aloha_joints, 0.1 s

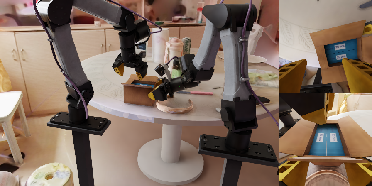R joints 32 109 38 30 -55 -33, 245 51 57, -6 93 -37, 100 5 -3, 73. L joints -31 77 55 -54 -8 -19, 244 145 119, 28 0 -96, -18 -98 -5, 80. Camera -597 -137 430, 88 26 -41, 28 -96 0
[-0.534, 1.349, 0.966, -0.942, -0.146, -0.325, 0.86, 0.555, 1.895, 0.669, 0.531, -0.959, -0.574, 0.78]

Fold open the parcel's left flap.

[-0.579, 1.445, 1.013, -1.013, -0.309, -0.569, 0.86, 0.555, 1.895, 0.669, 0.531, -0.959, -0.574, 0.36]
